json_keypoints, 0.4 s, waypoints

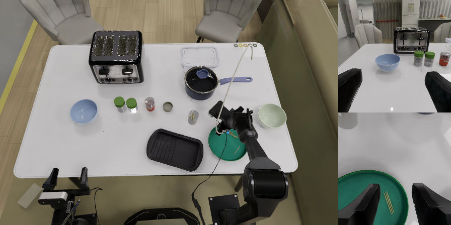R 396 -328 96, 41 -4 -91, 63 -72 31, 40. L 186 296 185, 100 -1 -7, -1 -100 -5, 82. Camera 5 -46 975, 45 -3 -89, -6 -100 1
{"right": {"points": [347.4, -323.3, 205.3, 377.2, -306.7, 86.4, 414.8, -349.7, 105.0]}, "left": {"points": [66.0, 297.2, 193.4, 185.0, 245.1, 182.5, 186.4, 346.7, 187.4]}}

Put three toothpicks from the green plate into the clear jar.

{"right": {"points": [356.0, -347.5, 186.2, 350.9, -332.4, 63.4, 398.5, -369.7, 72.0]}, "left": {"points": [66.1, 297.2, 193.4, 185.0, 245.0, 182.6, 186.5, 346.7, 187.4]}}
